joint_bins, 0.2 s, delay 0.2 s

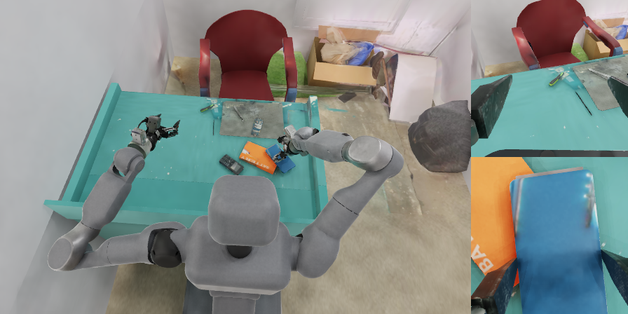R joints 74 61 -132 100 126 -29 -5, 529 -188 41, 25 18 -95, 59 -80 0, 80. L joints 79 -16 -63 -125 -85 34 -10, 537 329 295, 92 -25 -28, -27 -96 -2, 88. Camera -179 17 1212, 51 2 -86, 7 -100 2

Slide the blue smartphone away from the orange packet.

134 127 118 135 163 139 152 186 128 128 128 128 128 128 128 255
